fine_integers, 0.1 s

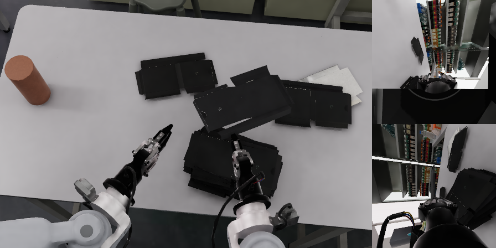R 500 -115 164, 92 31 -24, -21 -13 -97, 1. L 484 33 171, 87 -47 -15, 13 -9 99, 35. Camera 141 -54 1117, 36 5 -93, 14 -99 0
49999,-11485,16411,-15882,10727,-9084,55,48352,3304,17099,15509,9022,8002,3534

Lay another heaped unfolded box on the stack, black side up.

49283,-9889,16809,-15815,10752,-9031,0,48234,3225,17255,15394,9323,8073,3594
